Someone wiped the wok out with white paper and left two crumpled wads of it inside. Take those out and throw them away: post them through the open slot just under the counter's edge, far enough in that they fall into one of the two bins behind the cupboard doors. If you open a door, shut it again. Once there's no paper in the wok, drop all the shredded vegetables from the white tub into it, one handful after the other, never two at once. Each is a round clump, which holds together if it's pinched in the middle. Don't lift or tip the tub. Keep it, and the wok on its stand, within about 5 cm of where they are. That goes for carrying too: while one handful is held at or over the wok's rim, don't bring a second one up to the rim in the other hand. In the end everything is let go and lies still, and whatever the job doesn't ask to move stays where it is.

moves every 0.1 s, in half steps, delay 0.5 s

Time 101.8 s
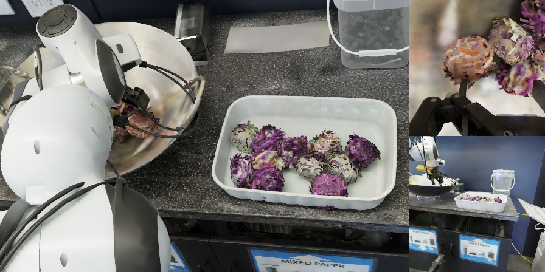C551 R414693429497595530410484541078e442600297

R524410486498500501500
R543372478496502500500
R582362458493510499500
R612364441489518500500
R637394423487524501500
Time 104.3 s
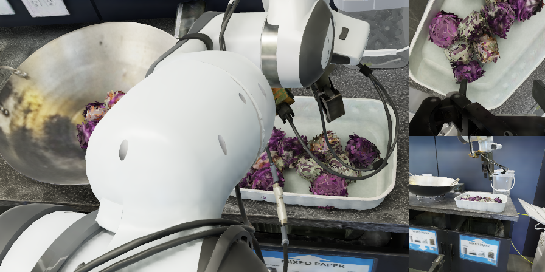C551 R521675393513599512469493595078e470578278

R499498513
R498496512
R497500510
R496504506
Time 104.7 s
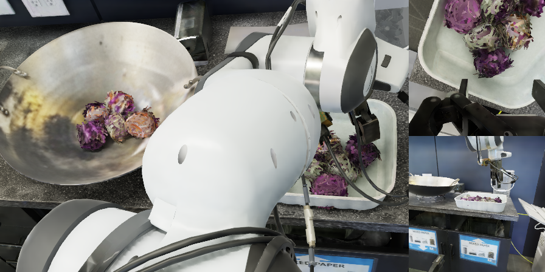C551 R533685388512599509474494596078e475582279

R497504503
R498504501
hold
hold
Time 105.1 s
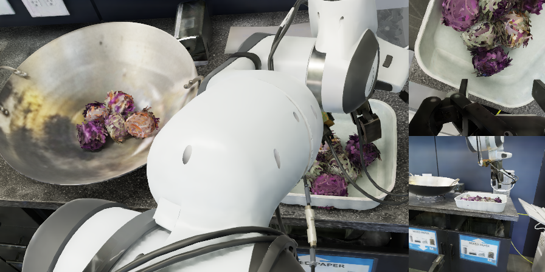C551 R533685389513599510474493596078e475583280

R500498496
R500498496
R500498496
R500500496
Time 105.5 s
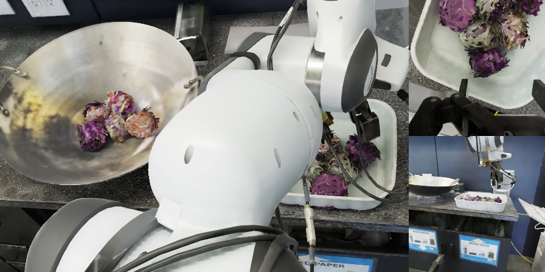C551 R533686390512599511473493596078e475584280

hold
hold
hold
hold
R503534503
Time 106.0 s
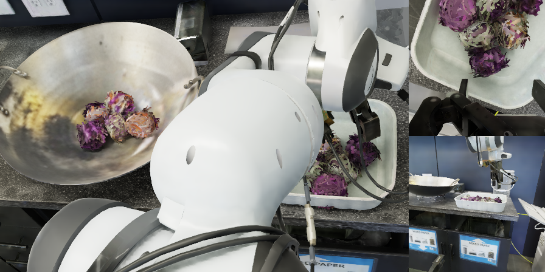C551 R533686390512599510473493596078e476584280

R509566505
R515606511
R523630519
R527628524
R528616527505498496500
R527592528504498494500
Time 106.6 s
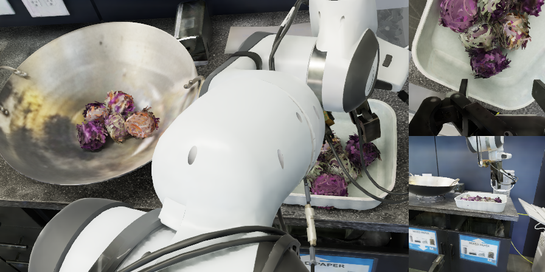C551 R533687390511599509473494596078e476585281

R525572529504498494500
R521542526506498493500
R519520520505498491500
R518504517505500491500
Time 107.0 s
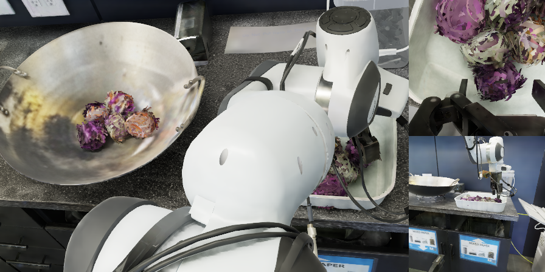C551 R533705389509599508473495596078e479593285

R516498513503500492500
R515496511503500492500
R513500510503500492500
R511502506503498492460
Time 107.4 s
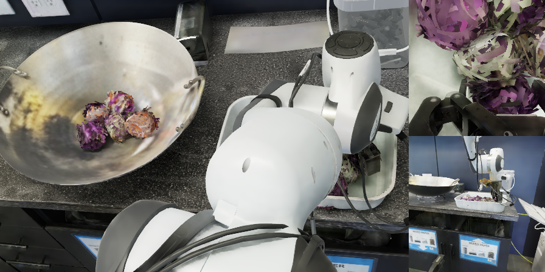C551 R535716391509599508473495596078e481601288

R506504504502500495460
R501504502500500496460
R498502501499500498460
R497500499500502500460
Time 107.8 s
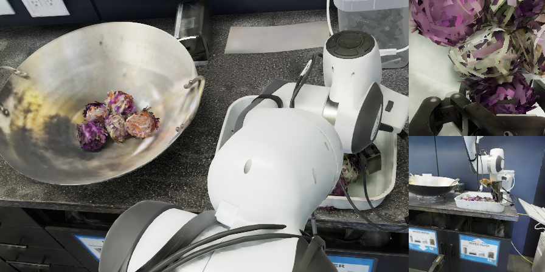C551 R536716392509599509473494596078e481602288

R496500500500502500460
R497500499500502500460
R497500499500502500460
hold
